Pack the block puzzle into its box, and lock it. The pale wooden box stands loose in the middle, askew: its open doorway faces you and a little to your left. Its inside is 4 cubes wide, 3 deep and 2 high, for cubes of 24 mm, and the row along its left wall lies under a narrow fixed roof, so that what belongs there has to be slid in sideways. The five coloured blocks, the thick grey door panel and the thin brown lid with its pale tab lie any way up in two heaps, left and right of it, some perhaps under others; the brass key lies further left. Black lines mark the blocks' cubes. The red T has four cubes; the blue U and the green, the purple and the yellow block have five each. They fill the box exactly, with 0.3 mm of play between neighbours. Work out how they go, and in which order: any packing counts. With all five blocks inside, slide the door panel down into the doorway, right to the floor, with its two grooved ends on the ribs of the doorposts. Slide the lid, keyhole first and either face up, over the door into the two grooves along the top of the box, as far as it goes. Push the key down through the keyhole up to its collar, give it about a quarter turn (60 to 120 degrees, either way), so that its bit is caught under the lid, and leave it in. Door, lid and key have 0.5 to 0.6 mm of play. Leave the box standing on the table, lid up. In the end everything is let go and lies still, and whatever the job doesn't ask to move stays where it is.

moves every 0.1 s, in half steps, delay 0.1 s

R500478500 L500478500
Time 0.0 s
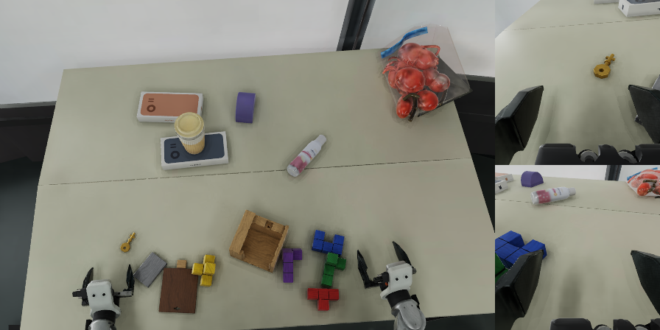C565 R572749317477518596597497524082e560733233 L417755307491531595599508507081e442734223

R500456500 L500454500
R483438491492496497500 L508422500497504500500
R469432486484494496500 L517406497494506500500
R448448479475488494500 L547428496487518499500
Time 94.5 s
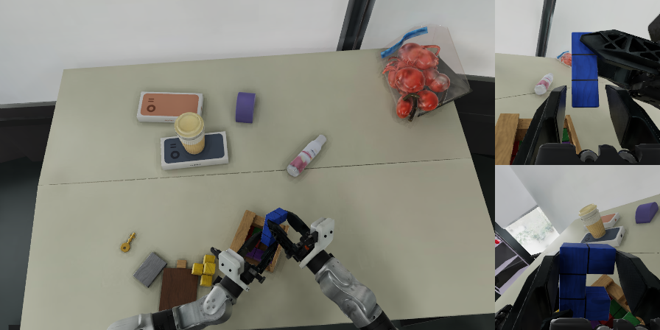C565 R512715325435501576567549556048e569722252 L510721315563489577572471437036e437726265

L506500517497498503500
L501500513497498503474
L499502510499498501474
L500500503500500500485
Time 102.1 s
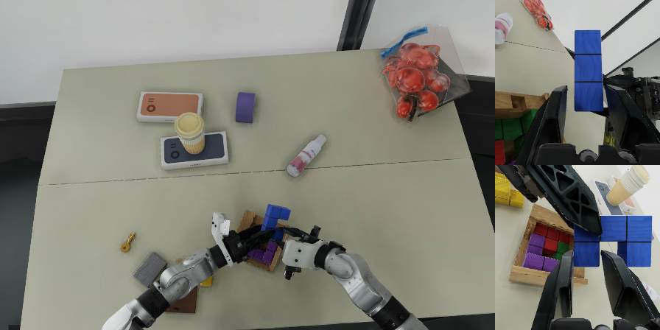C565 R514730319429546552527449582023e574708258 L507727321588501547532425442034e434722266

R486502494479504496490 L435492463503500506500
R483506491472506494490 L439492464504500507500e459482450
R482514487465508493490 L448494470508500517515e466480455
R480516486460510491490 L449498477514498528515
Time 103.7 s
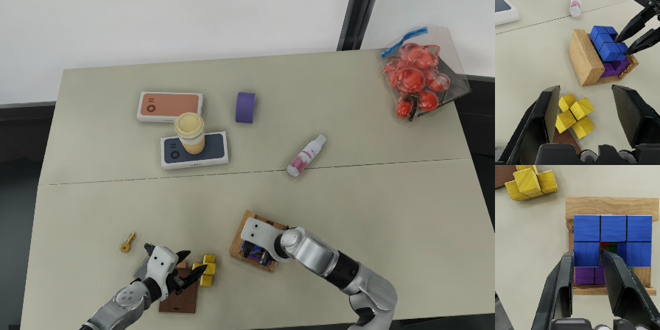C565 R502742314454587518535499594023e555702281 L469734305564549559574481435048e419687247

Re504484501 L482490504511498511500
Re506482500 L480490506510494504500e511478506
L475504497504492507500
R500504497 L472512491501496516500
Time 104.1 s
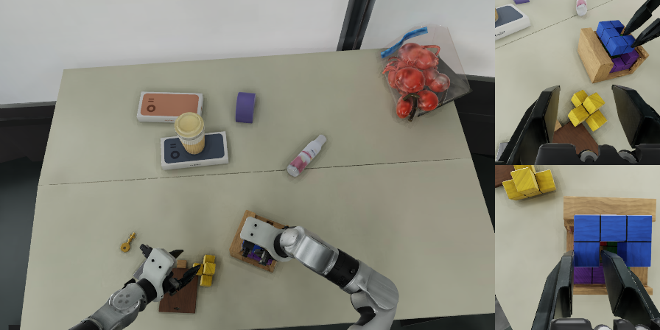C565 R502742314455587518535499594023e556701281 L467731306561548563575491434048e423676251

L472518489499496516500
L473514493501496513500e501494493
L475512494503496514500e499498490
L476514493501496513500
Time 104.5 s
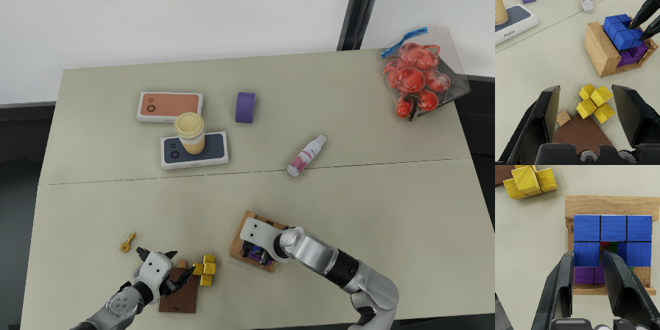C565 R502742314455587518535499594023e556701281 L464732305557550565576498435048e424674251

L479520490496496510500
Re504488499 L486512494497498506500
Re504488499 L490508499
L490506499
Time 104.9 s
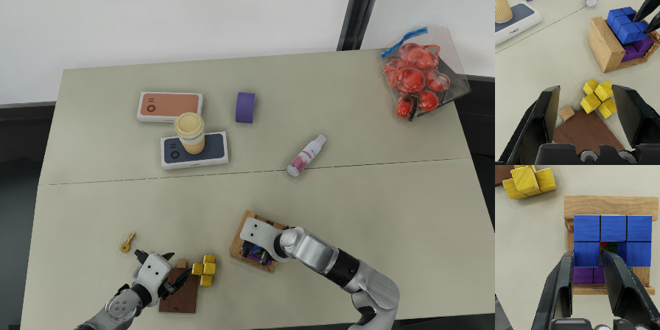C565 R503742314455587519536498593023e556700281 L463733304555552565576499435048e424674250

L490506499
L493506499
L494504500
L494504500
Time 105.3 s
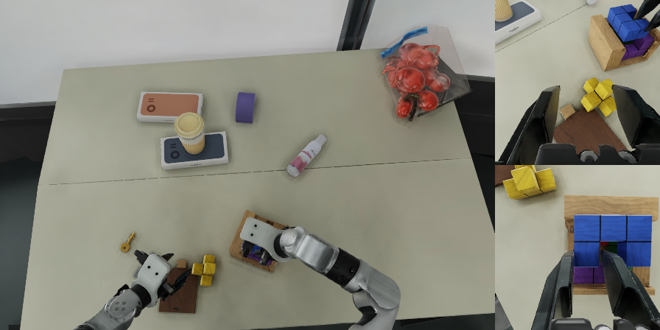C565 R502742314455587519535499594023e556699281 L462734304555553565576500436048e424674250

L497502500
hold
hold
hold
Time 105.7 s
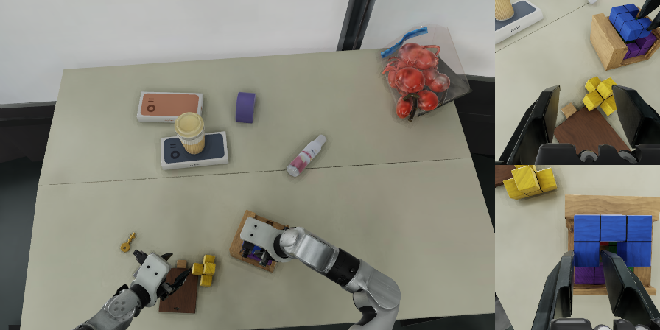C565 R503742314455587518536499593023e556700281 L462734304554554565577500436048e424674251

R503504500499502501490
R506510500496504501490
R504510499494504503490
R501508499
R500504497
R500504497
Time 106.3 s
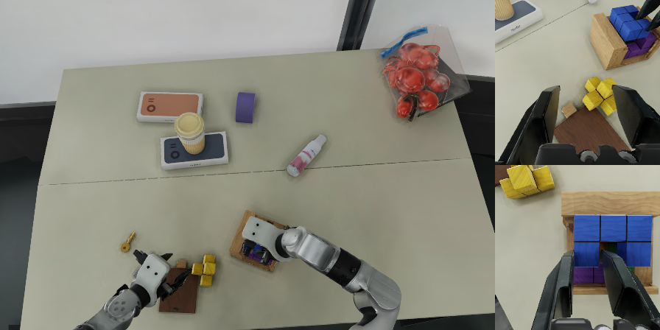C565 R503743314454587518538501593023e556700281 L462734304554554565577500436048e424674251

R500504497
R500504497
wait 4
R499500499
R497502497499500499490
hold
hold
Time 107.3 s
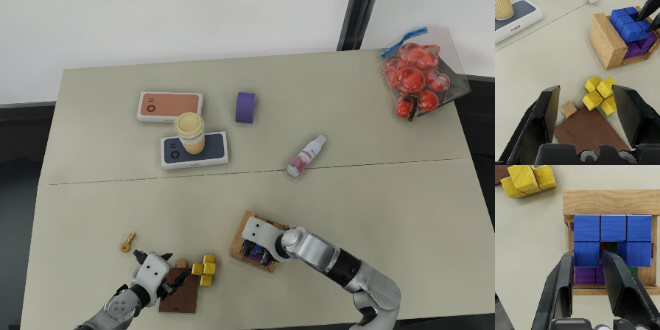C565 R503744314454587517537502593023e556700281 L462734304554554565577500436048e424674251

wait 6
R501500501
R500502503
R503504503
R506506503
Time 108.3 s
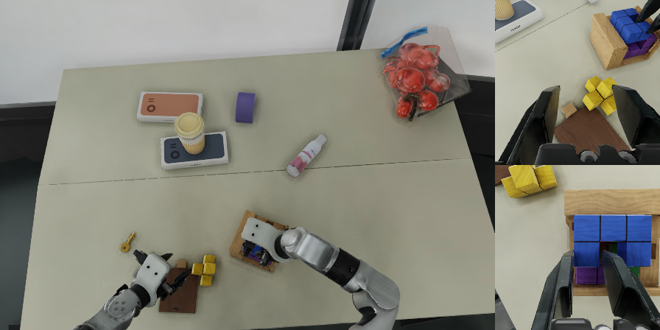C565 R503744314454588516538502593023e556700281 L462734304554554565577500436048e424674251

R504506504
R507508504
R507508504
R506508503
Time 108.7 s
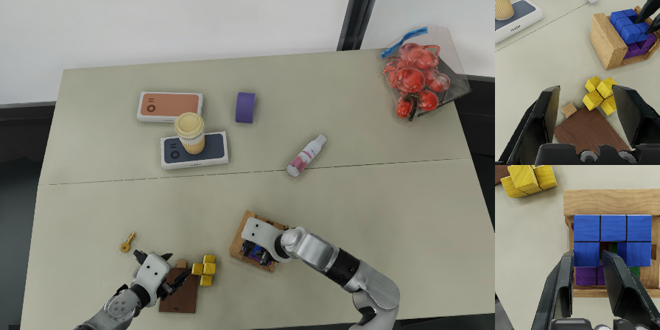C565 R503745314454587516537502593023e556701281 L462734304554554565577500436048e424674251

R506512503503500497490
R504514501506500497490
R504518501506500497490
R501520499
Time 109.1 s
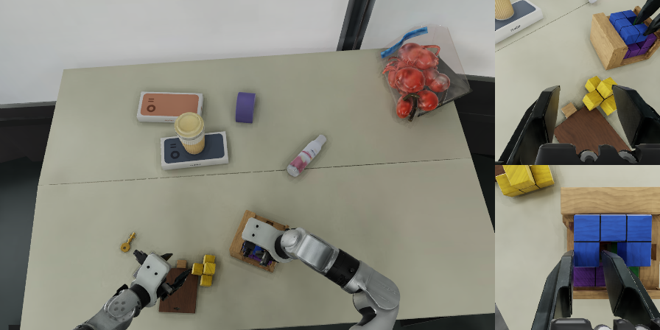C565 R503746314455587518537500593023e556701281 L462734304554554565577500436048e424674251

R500520500
R500520500
R501520501
R501522499
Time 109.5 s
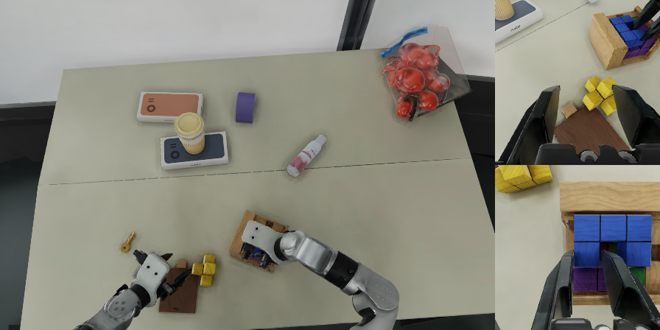C565 R503749314455587519537500593023e556703280 L462734304554554565577500436048e424674251

R501516499
R501510499
R501506499
R501506499
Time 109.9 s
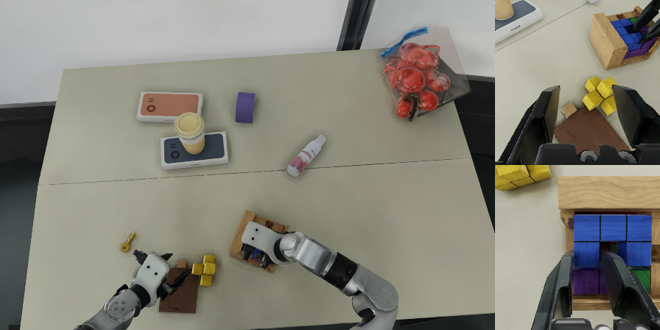C565 R503750314455587519537499593024e556704280 L462734304554554565577500436048e424674251

R501504499
hold
hold
hold
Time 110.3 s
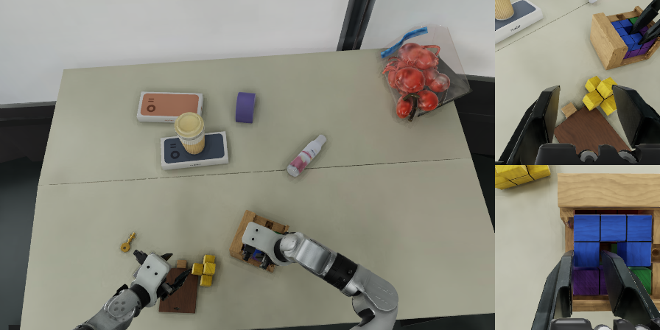C565 R503751314455587519537499593023e556704280 L462734304554554565577500436048e424674251

R500500500501500499490
R499500501
R494502503
R490500504
R487500507
R487500507
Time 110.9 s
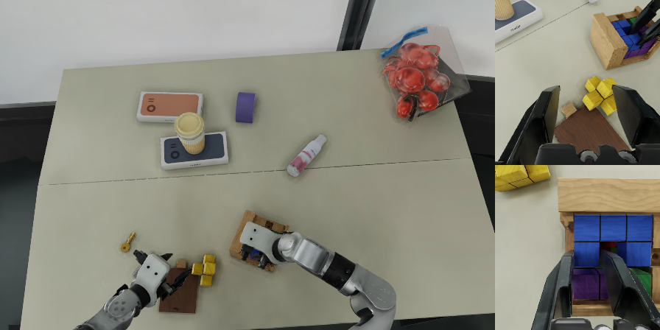C565 R501751315455587519537499593024e555704281 L462734304554554565577500436048e424674251

R487500507
R487500507
R487500507
R487500507
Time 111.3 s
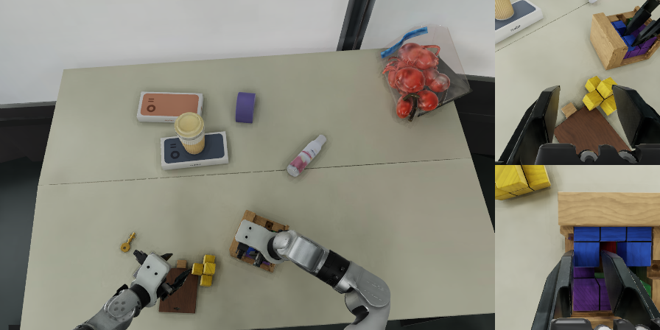C565 R499751316455587519537499593024e553704282 L462734304554554565577500436048e424674251

R491500506
R497500503
hold
hold
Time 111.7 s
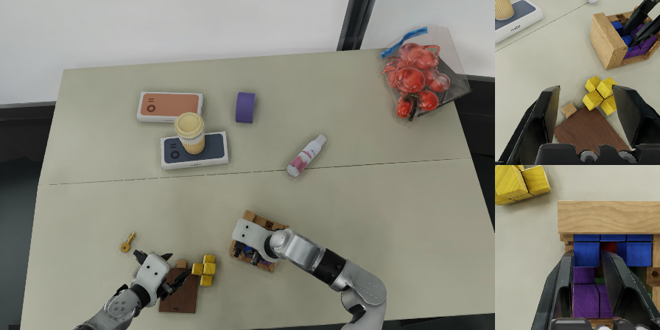C565 R498751316455587519537499593024e551704283 L462734304554554565577500436048e424674251

R499500501501500499514
R499500501501500499507
hold
hold
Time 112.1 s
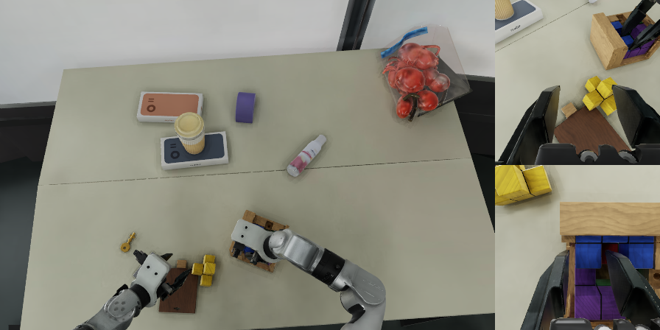C565 R498751316456588519537499593031e551704283 L462734304554554565577500436048e424674251

hold
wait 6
R508478497
R517456492
R516436482501490499500
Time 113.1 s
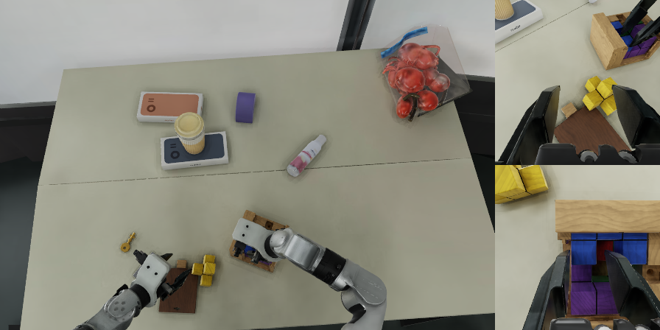C565 R500748316457588520537497593031e552702283 L462734304554554565577500436048e424674251

R511428477504480499500
R497454477507468496508
R486486480507462493508
R480508486511458492500
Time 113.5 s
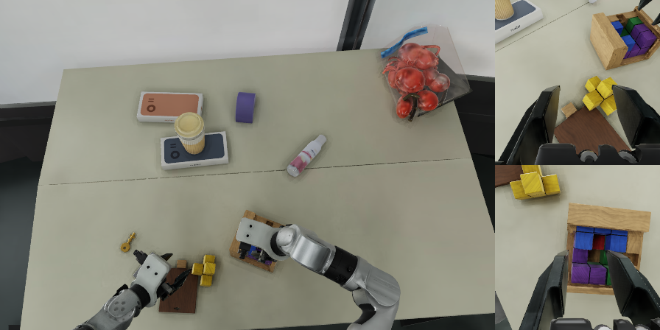C565 R500738313456588517522493597037e555695283 L462734304554554565577500436048e424674251

R482510490513460490500
R479510490514458492500
R480510491516458490500
R479510490516458490500
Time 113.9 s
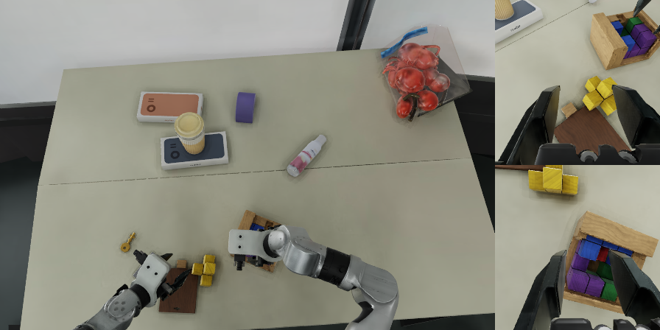C565 R496740311457589513494483598038e553692284 L462734304554554565577500436048e424674251

R479510490514458489500
R477510491513458490500
R479510493513458490500
R480510494514458492500
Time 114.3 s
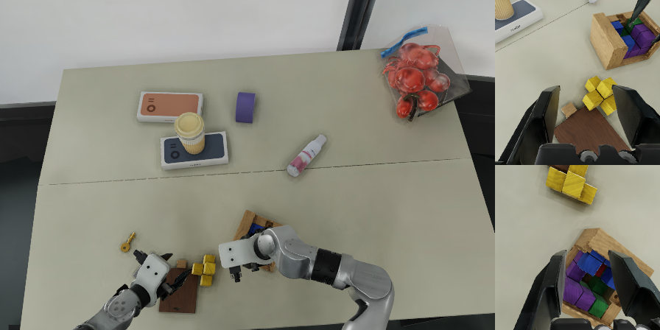C565 R493741309458590509471477593038e550691285 L462734304554554565577500436048e424674251

R482510493516458490500
R480508491516458490500
R480508491514458489500
R480508494513460490500
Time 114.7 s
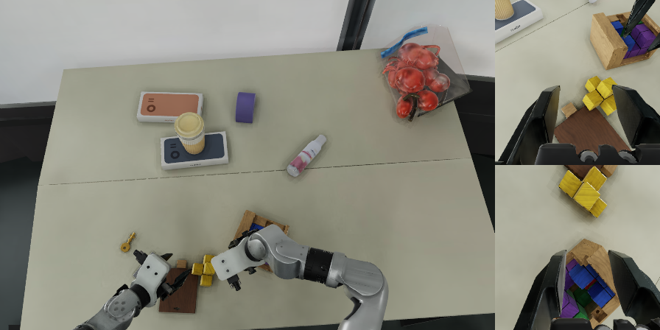C565 R489742308461592507447472580038e547690286 L462734304554554565577500436048e424674251

R482510496513460490500
R482510496514460492500
R482508493516458490500
R482508493516458490500
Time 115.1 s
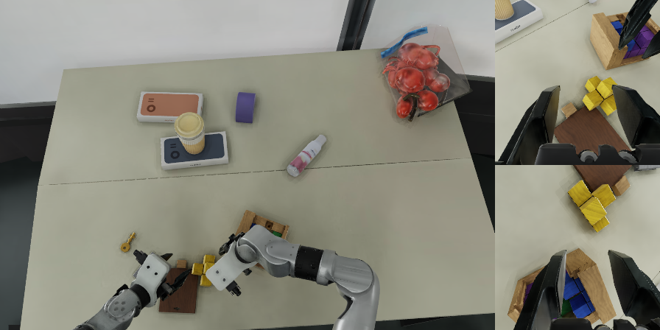C565 R485743306464593505428469562038e543690287 L462734304554554565577500436048e424674251

R483508494514458489500
R483508494513460490500
R483508494513460490500
R490506499509474494500
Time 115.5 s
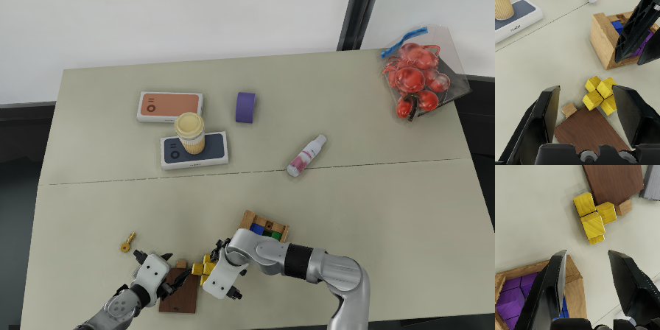C565 R481744305468595504413469539038e539689288 L462734304554554565577500436048e424674251

R492506500509476494500
R490506499509476494500
R489506497510476493500
R492506497510476493500
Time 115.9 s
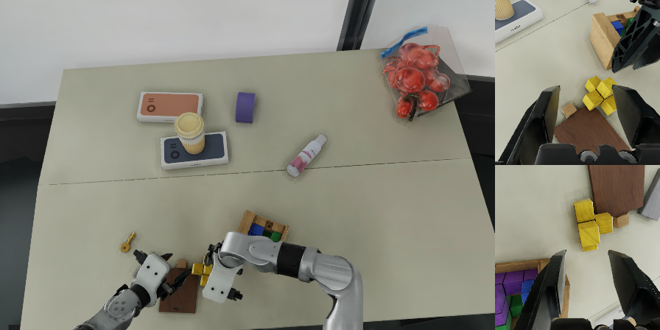C565 R479745304470595504408469523038e536689288 L462734304554554565577500436048e424674251

R492506497510474493500
R490506499509474492500
R494506500506484494500e489510500
R500504503503494497500e497510500
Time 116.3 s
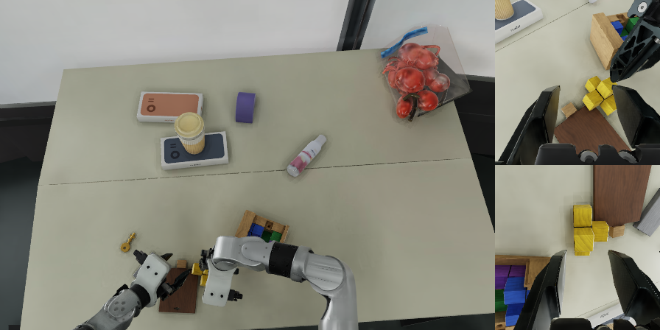C565 R477745303473596505404473508038e533689288 L462734304554554565577500436048e424674251

hold
hold
hold
hold
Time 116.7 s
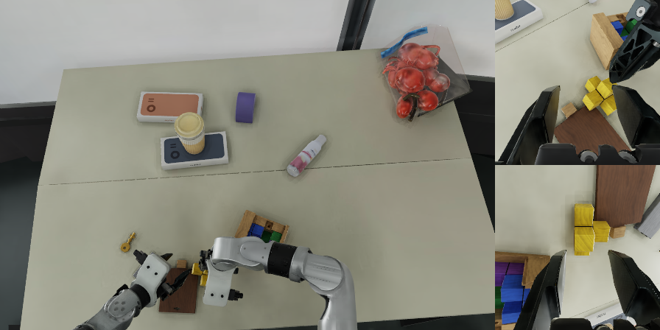C565 R477745304473596505404472507038e532690288 L462734304554554565577500436048e424674251

R496516501497500500500
R493530504
R493526504
R499526504500500497500
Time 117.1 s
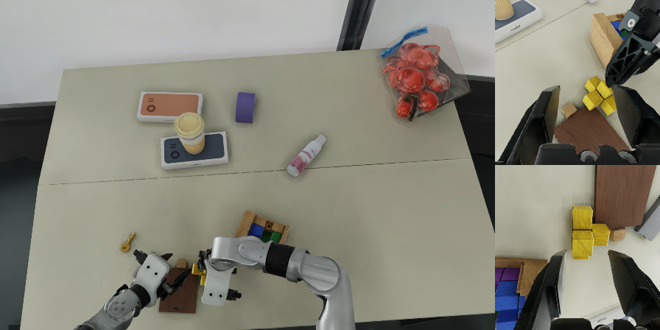C565 R476749304472596504404472508038e531692288 L462734304554554565577500436048e424674251

R497524503
R497526500
R499522501
R497522500
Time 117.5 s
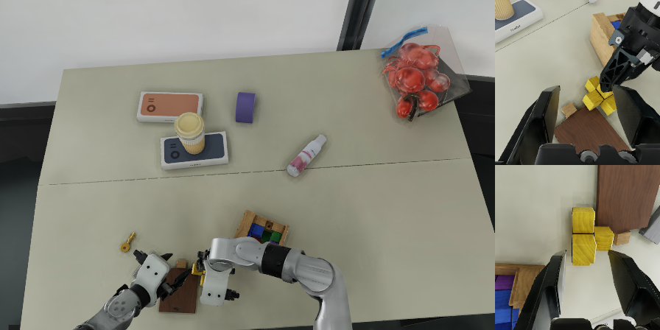C565 R475752304473596504404472508038e529694288 L462734304554554565577500436048e424674251

R497520500
R497520500
R500516500
R501512499500500497472
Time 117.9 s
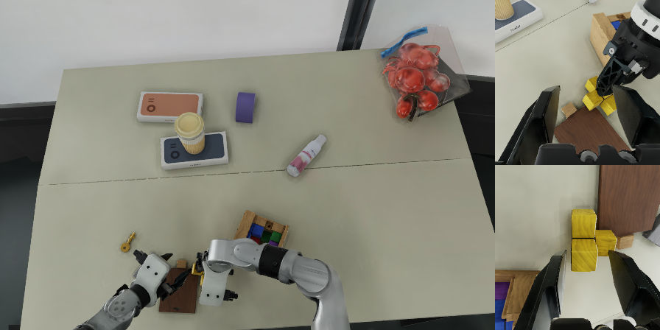C565 R474754304473596504404472508038e528695288 L462734304554554565577500436048e424674251

R503508500500500497472
R501506499499500499484
R501506499499500499487
R503506497499500499487
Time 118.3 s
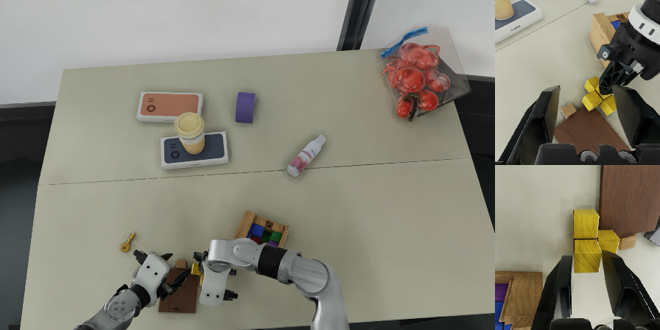C565 R474755304473596504404473507024e528696287 L462734304554554565577500436048e424674251

R503506497499500499487
R503506497
R503506497
R501506499
R501506499
R503506497
R503506497
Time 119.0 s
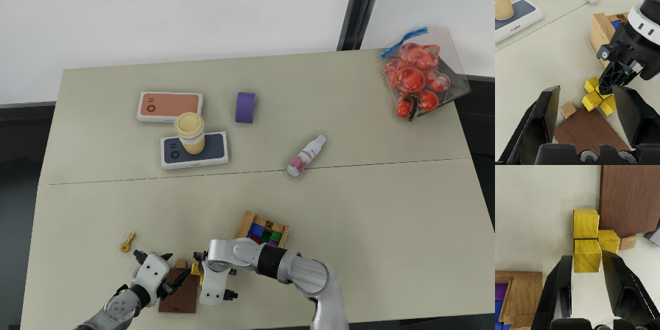C565 R474755305473596504404473507024e528695287 L462734304554554565577500436048e424674251

R503506497
R501506499
R501480499
R503454497
R504438496486508506490
R499434496474514514490
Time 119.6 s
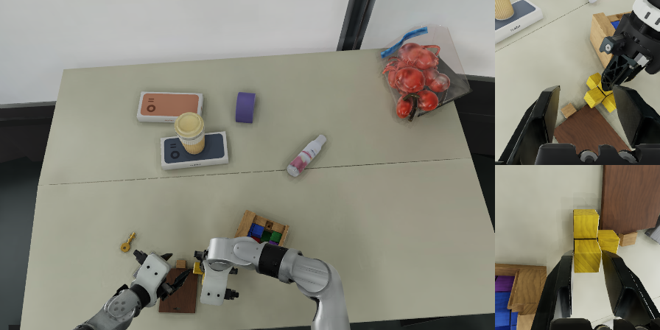C565 R476749304474596501404474511024e529694288 L462734304554554565577500436048e424674250

R500448497466518520490
R501460499463518522490 Le493508490
R503468497460520522490 Le493508487
R501470499460520522490 L500504497
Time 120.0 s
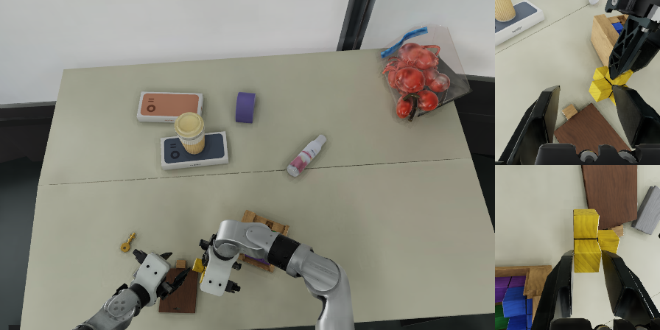C565 R477744304465593486409469527024e532694288 L462733305554552566577501436048e424674250

R501470501462520524490 L499508493
R503470503463520522490
R504468501463520522490 L510490501500502483487
R504468501463522522490 L517484500499504467487
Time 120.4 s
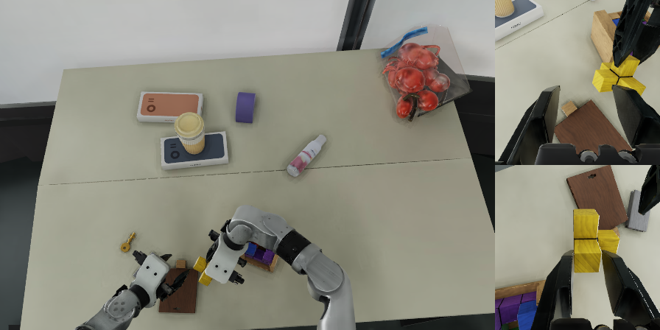C565 R479741304451582469418469548024e533698288 L463734303558552563576495435040e422677249

R503468503462522524490 L518482502497504458492
R503468503463520522490 L516480501499504456500
R503466503465520524490 L516480501499504456500
R501466501465520524490 L516478501499504456500
